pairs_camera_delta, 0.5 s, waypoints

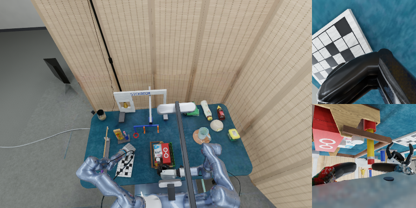R 36 447 1067, -41 -17 90, -86 41 -31, 24, tips -6 96 115, -22 115 143, -25 79 89, -39 79 74, -58 82 68. L -219 433 1229, 1 82 57, 54 -49 69, 64, tips 6 83 133, 23 137 146, 24 77 86, 39 75 74, 56 75 66. Camera 1249, -3 -62 -79

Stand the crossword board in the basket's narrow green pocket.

R: position x=+67 y=-21 z=-10 rotation rx=-7.3 ry=+5.5 rz=+10.2 grip=+7 thumb thumb_x=+0 thumb_y=+0 thumb_z=+0 index index_x=+0 index_y=+0 index_z=+0 | L: position x=+6 y=+19 z=-15 rotation rx=+1.3 ry=+1.9 rz=+4.0 grip=+6 thumb thumb_x=+0 thumb_y=+1 thumb_z=+0 index index_x=+0 index_y=-1 index_z=+0
